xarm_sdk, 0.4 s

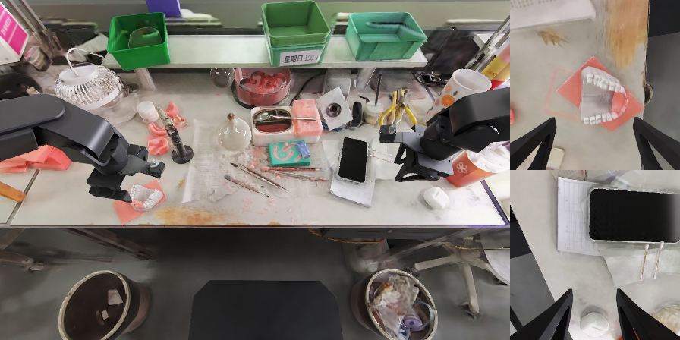R 477 -293 96, 5 15 -99, 96 -26 1, 44. L 455 314 69, -2 0 -100, -99 16 2, 77. Base. Camera 218 25 538, 51 2 -86, 1 -100 -2
right.set_servo_cartesian([477.4, -293.3, 95.6, 179.6, -8.8, 74.8])
right.set_gripper_position(377)
left.set_servo_cartesian([454.9, 313.8, 69.3, 178.7, -0.1, -98.9])
left.set_gripper_position(656)
base.move(0.0, 0.0, 0.0)

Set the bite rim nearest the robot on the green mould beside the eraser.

right.set_gripper_position(379)
left.set_servo_cartesian([497.1, 326.6, 101.5, 180.1, -2.2, -87.7])
left.set_gripper_position(481)
